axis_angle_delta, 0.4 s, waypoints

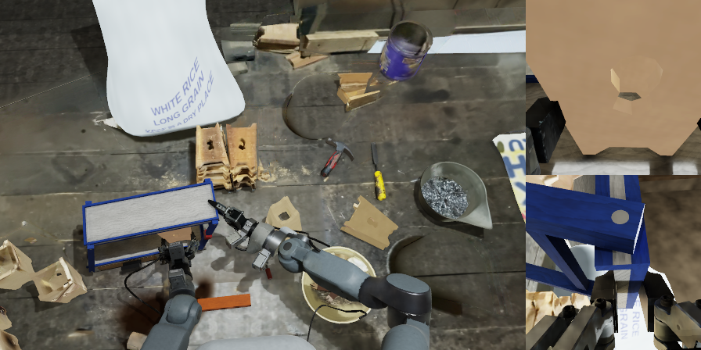R 558 116 277, 59 81 0, 0 0 100, 16. L 531 242 116, 93 14 -34, 15 -99 0, 82. Camera 68 -4 1494, 43 -3 -90, -5 -100 1

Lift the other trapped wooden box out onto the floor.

right position: -0.2 0.5 0.2; rotation: 0.32 0.83 0.46 0.4; gripper: 0.3
left position: -1.5 -0.3 2.1; rotation: -0.07 0.10 0.99 0.8; gripper: 5.3
